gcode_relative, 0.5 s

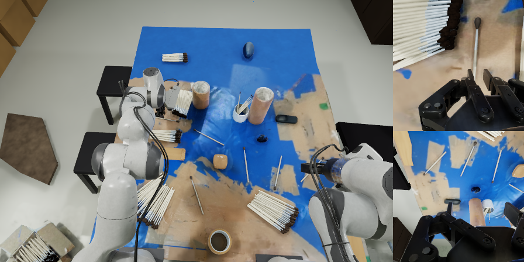R 346 -350 381, 45 -1 -89, -2 100 -2, 88. L 751 284 47, -1 -2 -100, -99 16 0, 24. Camera 43 51 1140, 49 3 -87, 5 -100 0

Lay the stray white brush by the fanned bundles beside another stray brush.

T2 G91 G1 X1.0 Y2.8 Z-22.1 A0.0 B-0.1 C-0.4 S23.6
